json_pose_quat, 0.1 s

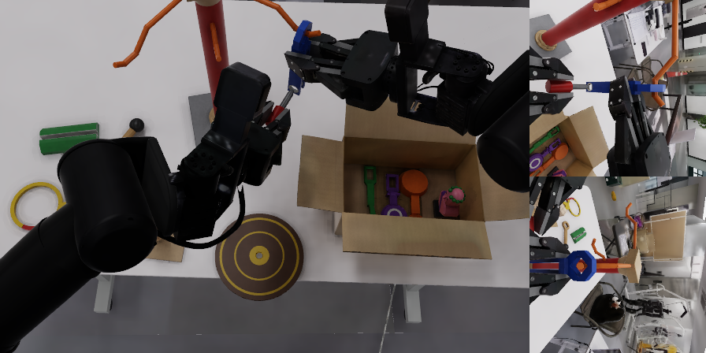R 562 21 305, 38 88 -29, 92 -40 0, 19. L 498 52 246, 79 -34 -51, -40 -92 0, 18. Camera 137 33 861, 40 4 -91, 9 -100 0
{"right": {"position": [0.562, 0.021, 0.305], "rotation": [0.327, -0.672, -0.438, -0.499], "gripper": 0.019}, "left": {"position": [0.498, 0.052, 0.246], "rotation": [0.101, 0.851, -0.177, 0.484], "gripper": 0.018}}

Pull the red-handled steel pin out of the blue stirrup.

{"right": {"position": [0.562, 0.022, 0.305], "rotation": [0.327, -0.673, -0.439, -0.498], "gripper": 0.000}, "left": {"position": [0.491, 0.055, 0.246], "gripper": 0.000}}
